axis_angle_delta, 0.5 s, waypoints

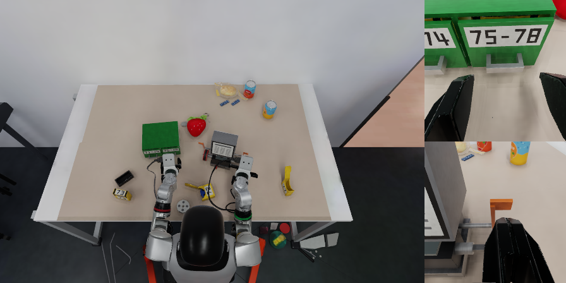R 392 -156 123, 93 -18 -33, -20 -98 0, 0. L 409 178 49, 88 14 -46, 16 -99 0, 58. Camera -108 -15 1107, 51 1 -86, 5 -100 2

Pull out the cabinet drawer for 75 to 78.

right position: 0.0 0.0 0.0; gripper: 0.0
left position: 2.7 0.5 -1.8; rotation: 0.91 -0.39 0.15 0.7; gripper: 5.9
